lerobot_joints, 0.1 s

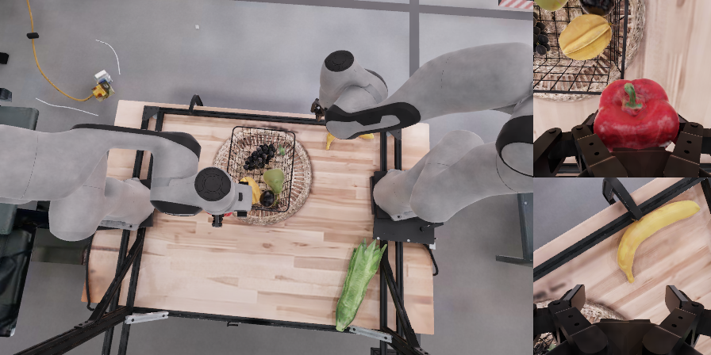R joints -32 -11 -12 -160 -5 139 40, 235 -234 137, -12 -13 -98, -59 -79 18, 85. L joints -5 -25 -2 -162 -3 131 -44, -37 138 208, -2 11 -99, -100 7 3, 58. Camera -143 2 1130, 20 -1 -98, -4 -100 0
{"right_j1.pos": -31.7, "right_j2.pos": -10.6, "right_j3.pos": -12.4, "right_j4.pos": -160.4, "right_j5.pos": -4.6, "right_j6.pos": 139.5, "right_j7.pos": 39.5, "right_grip.pos": 100, "left_j1.pos": -5.3, "left_j2.pos": -24.6, "left_j3.pos": -2.2, "left_j4.pos": -161.8, "left_j5.pos": -3.3, "left_j6.pos": 131.3, "left_j7.pos": -44.3, "left_grip.pos": 68}

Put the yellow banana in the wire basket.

{"right_j1.pos": -33.8, "right_j2.pos": -7.0, "right_j3.pos": -14.3, "right_j4.pos": -159.7, "right_j5.pos": -5.0, "right_j6.pos": 141.2, "right_j7.pos": 41.7, "right_grip.pos": 100, "left_j1.pos": -1.8, "left_j2.pos": -23.7, "left_j3.pos": 0.6, "left_j4.pos": -160.7, "left_j5.pos": 0.6, "left_j6.pos": 132.9, "left_j7.pos": -39.4, "left_grip.pos": 20}
